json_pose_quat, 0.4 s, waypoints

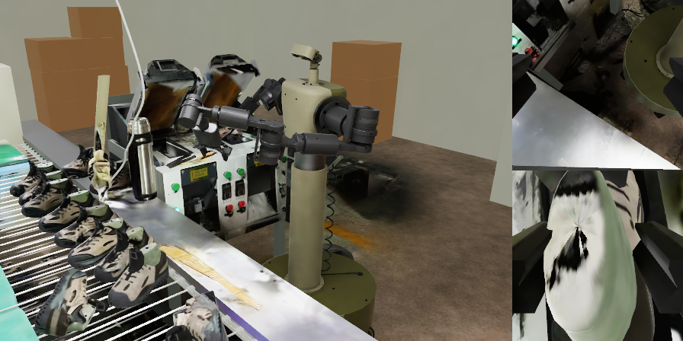R 67 -886 223, 49 -43 -76, -87 -18 -46, 46. L 431 37 340, -34 -54 -77, -77 63 -10, 77. Camera 863 1675 897, -32 -88 -34, -94 34 0
{"right": {"position": [0.067, -0.886, 0.223], "rotation": [0.013, -0.684, 0.641, -0.347], "gripper": 0.046}, "left": {"position": [0.431, 0.037, 0.340], "rotation": [0.281, 0.386, -0.859, 0.186], "gripper": 0.077}}

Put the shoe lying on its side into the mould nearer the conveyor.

{"right": {"position": [0.064, -0.872, 0.210], "rotation": [0.017, -0.684, 0.644, -0.342], "gripper": 0.000}, "left": {"gripper": 0.078}}
